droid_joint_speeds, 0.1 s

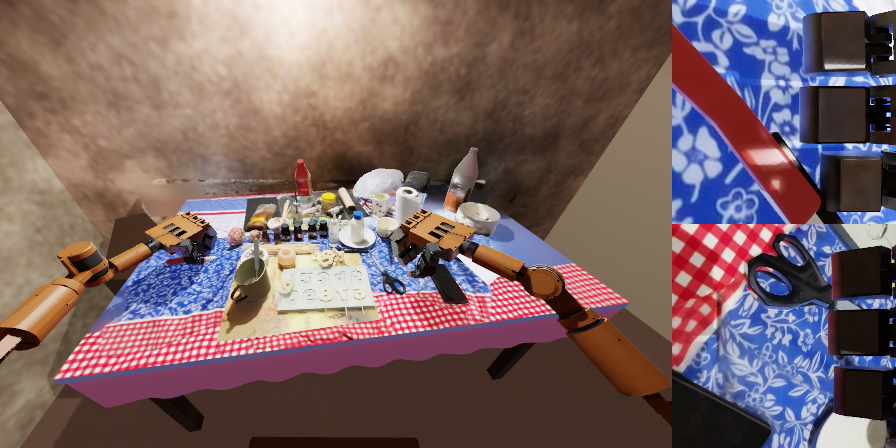R joints 139 -49 -126 -88 88 26 -34, 581 -233 126, -15 -2 -99, -97 21 14, 42, tips -133 -54 130, -143 -102 130, -120 -130 128, -97 -155 115. L joints -129 -46 -67 52 41 37 105, 737 518 18, -8 13 -99, 93 37 -3, 16, tips -133 66 123, -122 93 115, -89 111 114, -65 134 105. Torso joints 470. Base. Camera 82 -1 637, 82 0 -57, 0 -100 1

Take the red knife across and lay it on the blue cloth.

[0.00, 0.00, 0.00, 0.00, 0.00, 0.00, 0.00, 0.64, 0.000, 0.000, 0.000, 0.000, 0.000, 0.000, 0.000, 0.000, 0.000, 0.000, 0.000, 0.000, 0.00, -0.07, -0.07, -0.09, -0.01, 0.09, 0.12, 0.88, 0.000, 0.000, 0.000, 0.000, 0.000, 0.000, 0.000, 0.000, 0.000, 0.000, 0.000, 0.000, 0.000, 0.000, 0.000, 0.00]
